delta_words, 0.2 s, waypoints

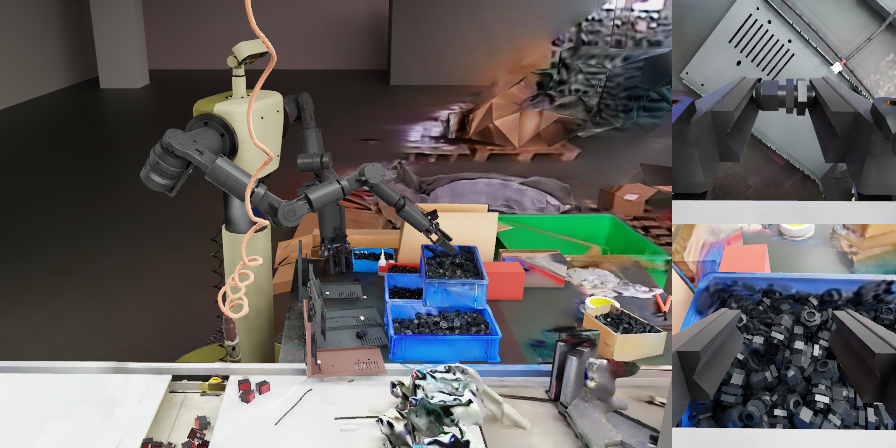R 342 717 1780, 77 64 1, -2 4 -100, 57. L -1 831 1862, 7 97 -23, -74 -10 -67, 33. Camera 917, 0 34 94, 100 0 0

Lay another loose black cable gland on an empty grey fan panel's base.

R right 12 down 8 away 7 tipright 1 open 2 L down 3 tipaway 0 close 33
